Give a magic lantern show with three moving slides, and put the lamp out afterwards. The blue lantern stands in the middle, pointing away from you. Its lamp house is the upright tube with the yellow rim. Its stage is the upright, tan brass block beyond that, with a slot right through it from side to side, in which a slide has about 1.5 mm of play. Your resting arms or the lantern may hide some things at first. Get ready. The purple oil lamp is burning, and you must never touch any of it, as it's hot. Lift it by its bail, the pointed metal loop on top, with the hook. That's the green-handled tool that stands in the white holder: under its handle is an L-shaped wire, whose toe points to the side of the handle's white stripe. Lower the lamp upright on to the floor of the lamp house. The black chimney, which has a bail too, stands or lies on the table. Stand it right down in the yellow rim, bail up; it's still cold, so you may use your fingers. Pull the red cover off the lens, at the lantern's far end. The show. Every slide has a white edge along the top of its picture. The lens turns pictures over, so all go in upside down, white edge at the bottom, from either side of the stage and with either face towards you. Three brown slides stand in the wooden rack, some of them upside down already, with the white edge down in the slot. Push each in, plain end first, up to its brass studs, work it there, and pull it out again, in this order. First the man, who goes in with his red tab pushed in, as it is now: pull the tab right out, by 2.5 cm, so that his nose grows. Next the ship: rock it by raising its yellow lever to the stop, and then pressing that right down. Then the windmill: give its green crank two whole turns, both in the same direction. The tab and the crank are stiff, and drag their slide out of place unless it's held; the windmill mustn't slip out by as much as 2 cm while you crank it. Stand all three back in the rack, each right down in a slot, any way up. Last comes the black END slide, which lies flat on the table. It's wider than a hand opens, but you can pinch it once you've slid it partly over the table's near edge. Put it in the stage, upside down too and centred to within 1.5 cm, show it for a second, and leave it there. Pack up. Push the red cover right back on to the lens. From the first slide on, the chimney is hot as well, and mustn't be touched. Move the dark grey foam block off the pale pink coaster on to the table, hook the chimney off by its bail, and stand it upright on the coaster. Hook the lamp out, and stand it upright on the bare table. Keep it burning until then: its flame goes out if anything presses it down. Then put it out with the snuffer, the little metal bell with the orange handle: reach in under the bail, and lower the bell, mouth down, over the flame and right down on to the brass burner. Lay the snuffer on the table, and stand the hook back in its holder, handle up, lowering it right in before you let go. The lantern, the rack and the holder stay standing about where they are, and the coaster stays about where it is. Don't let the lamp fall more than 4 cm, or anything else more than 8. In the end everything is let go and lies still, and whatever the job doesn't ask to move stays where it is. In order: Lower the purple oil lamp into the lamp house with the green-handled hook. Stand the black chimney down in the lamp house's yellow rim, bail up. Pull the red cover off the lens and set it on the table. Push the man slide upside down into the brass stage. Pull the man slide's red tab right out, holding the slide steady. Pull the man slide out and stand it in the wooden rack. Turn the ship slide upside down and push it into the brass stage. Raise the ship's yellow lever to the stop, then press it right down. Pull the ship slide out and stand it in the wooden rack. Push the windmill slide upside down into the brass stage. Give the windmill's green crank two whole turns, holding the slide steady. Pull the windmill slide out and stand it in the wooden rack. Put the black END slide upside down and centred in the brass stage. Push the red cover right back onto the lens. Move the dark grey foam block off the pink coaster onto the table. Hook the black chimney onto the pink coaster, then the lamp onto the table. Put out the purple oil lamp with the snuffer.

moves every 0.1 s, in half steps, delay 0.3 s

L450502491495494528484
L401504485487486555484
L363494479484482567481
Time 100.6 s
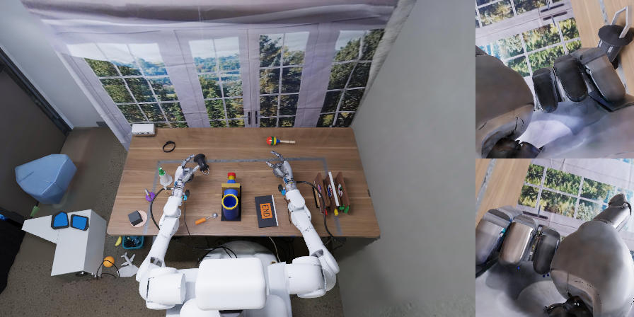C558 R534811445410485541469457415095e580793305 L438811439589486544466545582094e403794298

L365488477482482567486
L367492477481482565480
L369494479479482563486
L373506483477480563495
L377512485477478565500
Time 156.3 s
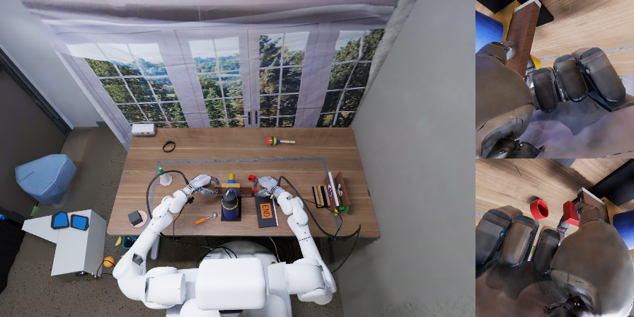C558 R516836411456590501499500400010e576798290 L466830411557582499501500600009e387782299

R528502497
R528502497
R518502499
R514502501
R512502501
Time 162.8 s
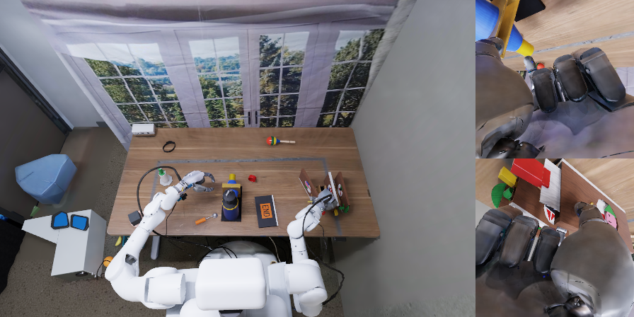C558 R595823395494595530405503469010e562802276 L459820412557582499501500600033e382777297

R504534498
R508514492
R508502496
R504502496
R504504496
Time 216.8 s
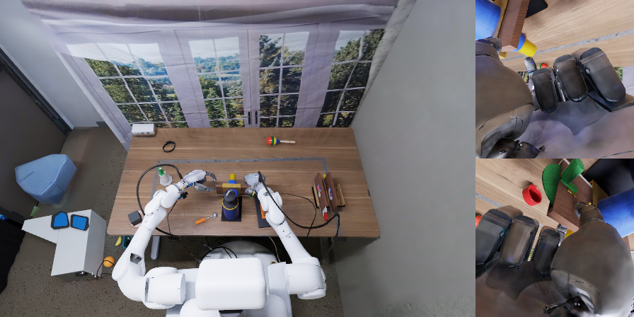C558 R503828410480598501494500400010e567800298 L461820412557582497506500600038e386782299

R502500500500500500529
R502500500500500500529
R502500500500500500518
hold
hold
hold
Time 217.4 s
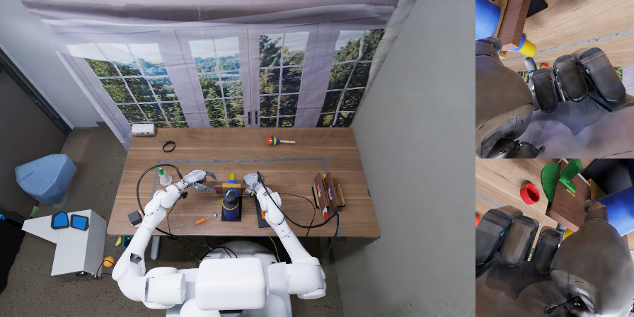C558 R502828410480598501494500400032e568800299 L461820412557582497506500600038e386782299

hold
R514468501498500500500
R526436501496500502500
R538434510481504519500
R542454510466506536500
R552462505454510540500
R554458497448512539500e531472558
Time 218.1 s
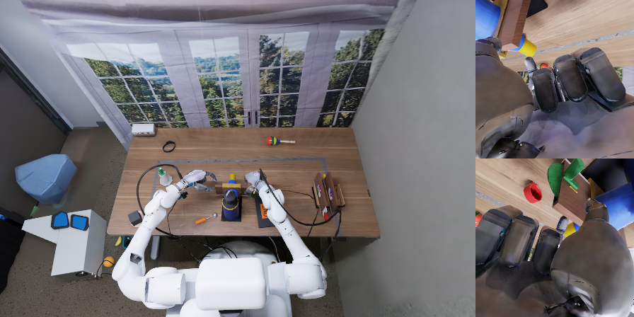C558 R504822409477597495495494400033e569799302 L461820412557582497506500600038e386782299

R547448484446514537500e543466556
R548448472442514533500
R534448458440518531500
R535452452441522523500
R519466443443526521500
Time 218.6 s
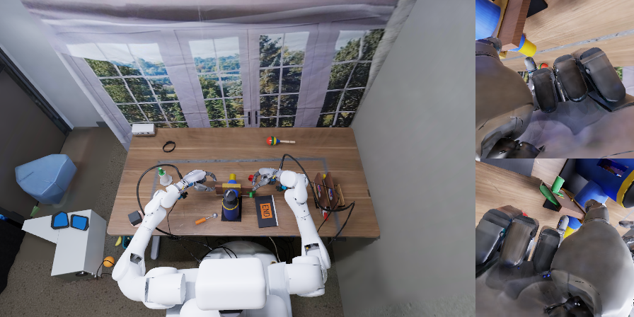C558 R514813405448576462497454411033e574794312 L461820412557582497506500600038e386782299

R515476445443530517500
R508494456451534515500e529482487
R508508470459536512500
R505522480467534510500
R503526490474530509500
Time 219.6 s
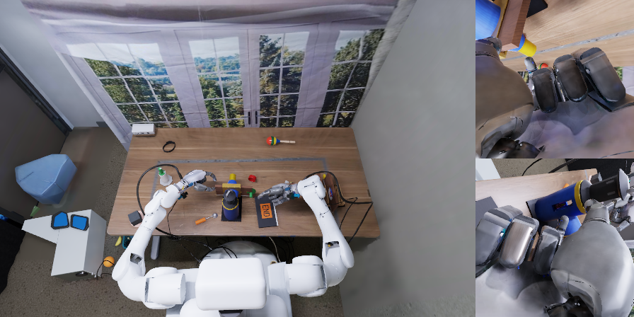C558 R520806388409511461500404473033e594782311 L461820412557582497506500600038e386782299

R510604531461578516500e474550423
R512610535465574518500e462558422
R514612533469566516500e460552426
R513604529477550513500
R505584528487538511500
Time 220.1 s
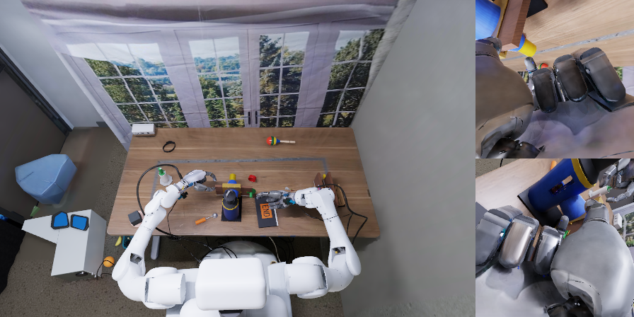C558 R518818394400500495501401488033e597782304 L461820412557582497506500600038e386782299

R497546514494520508500
R498522496496506504500e503500490
Re510494499
R498506496
R496506494
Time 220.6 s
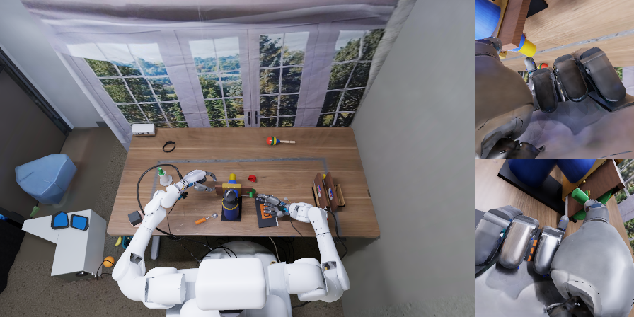C558 R520836401405491530509400499033e588792293 L461820412557582497506500600038e386782299

R498504496
hold
hold
hold
hold
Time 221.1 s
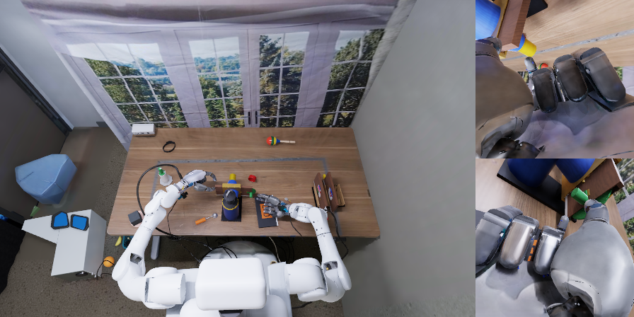C558 R520836401405491530509400499033e589791292 L461820412557582497506500600038e386782299

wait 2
R482498505 L510516499
R465498510 L520532497
R455492514 L526542493
R459490516 L526540495
R465490514e495500518 L522532497
R469490514e499498516 L520526499
R484494507502498498466 L510512501500498500461
R492494504502500500466 L504504500500498500461
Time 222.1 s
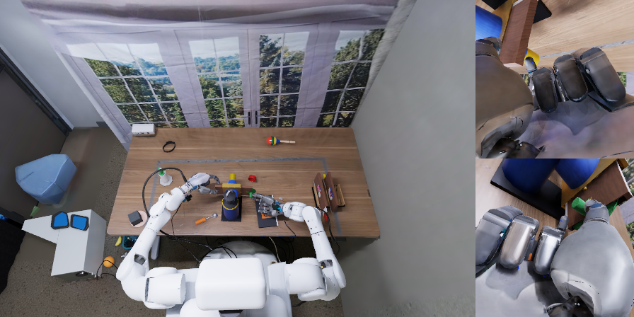C558 R512837402405491530510400500033e585793295 L465828411557582497506500600038e389785299

R498496504500500500491 L500500500500500500493
R500498502500500500491 L500498500500500500495
R500498502502500500491 L500498500500500500495
R500498502 L500498500500500500495
hold
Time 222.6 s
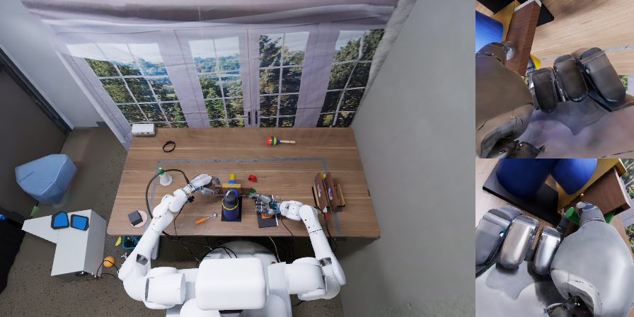C558 R509836403405491530509400500012e585793296 L467830411557582497505500600008e391786299

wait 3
R500496502
R500494502
R498488502
R496482502
R490478501
R484474503
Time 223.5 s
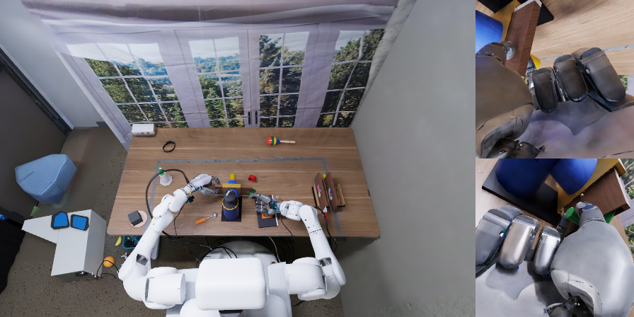C558 R509836403405491530509400499012e585793296 L467830412557582497505500600008e391786299

R478476503
R470478502e497500510
R466486502e495500512
R470500500
R476510501
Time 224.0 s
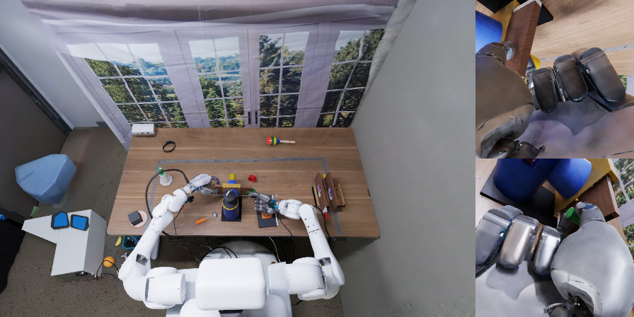C558 R508833404405492530508400500012e584793297 L467830412557582497505500600008e390786299

R478516501
R486522501
R492526500
R500526500
R506526500
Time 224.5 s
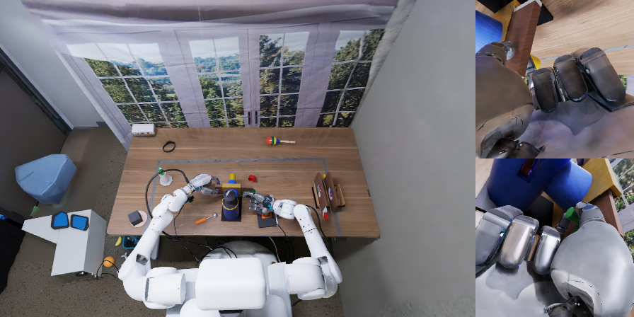C558 R501833404405490530510400499012e582794298 L467830412557582497505500600008e390786299

R514524499
R522522499
R528516499
R532512500
R532500500
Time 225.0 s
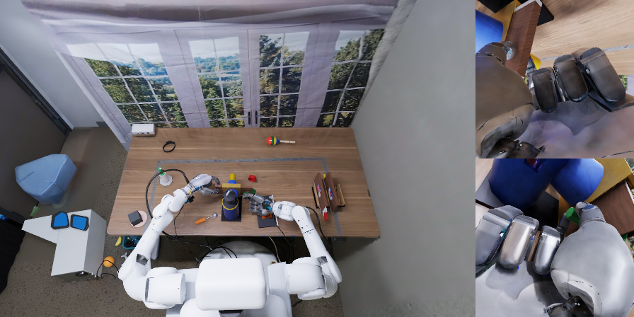C558 R501838404405490529510401499012e582794298 L467830411557582497505500600008e391786299

R528490501
R520480501
R514474501
R506470500
R498468502
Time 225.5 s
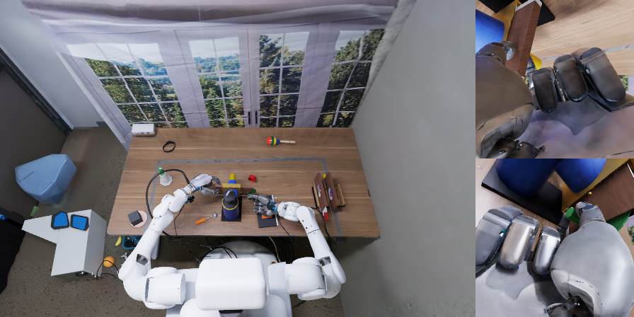C558 R508839404405491530509400499012e585793297 L467830411557582497505500600008e391786299

R490468501
R482470501
R476476503
R472480503
R468492502
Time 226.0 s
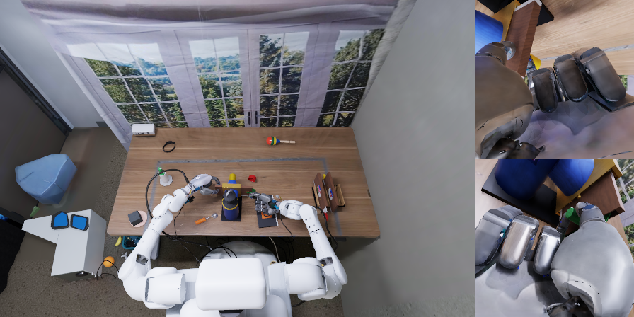C558 R509835404405492530508400500012e587792297 L467830412557582497505500600008e391786299

R472502501
R476512501
R480518501
R488522501
R494526500
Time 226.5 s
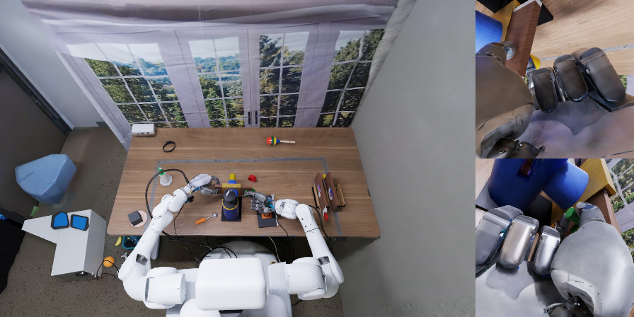C558 R503831404405490530510400499012e584793298 L467830412557582497505500600008e390786299

R502526500
R508526500
R516522499
R522522499
R528516499
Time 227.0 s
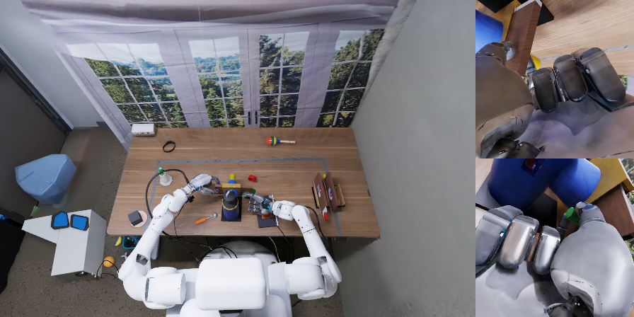C558 R500837404405490530510401499012e582794298 L467830412557582497505500600008e391786299

R532510500
R530498500
R526488499
R520478501
R514474501
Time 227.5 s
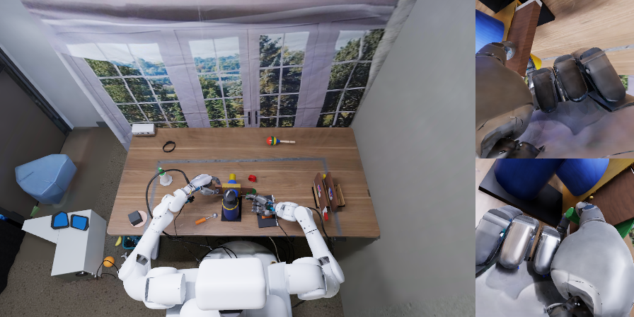C558 R505840404405491529509400499012e584793298 L467830411557582497505500600008e391786299

R504470500
R496468502
R488470501
R482472501
R474476503
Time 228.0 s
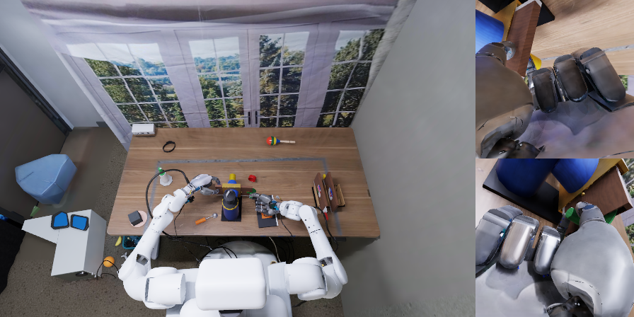C558 R509836404405492530508400500012e587792297 L467830411557582497505500600008e391786299

R470482502
R470494500
R474504501
R476512501
R480518501
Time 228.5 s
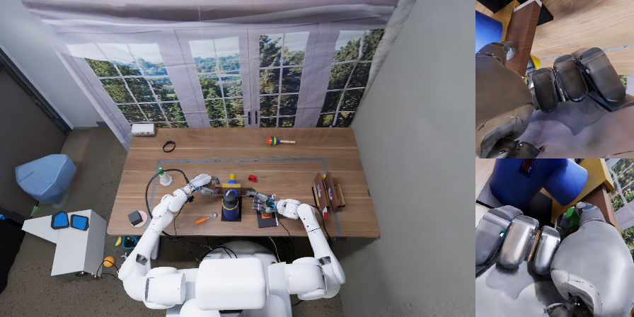C558 R505831404405491530510400499012e585793297 L467830412557582497505500600008e390786299

R488526499
R496532500
R502524500
R504516500
R502506500
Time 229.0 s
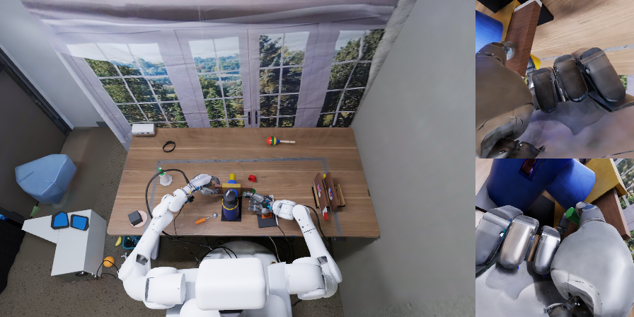C558 R500835404405490530510400499012e582794298 L467830412557582497505500600008e391786299

R502504500
hold
hold
R500502500498500498527
R500502500498500498527
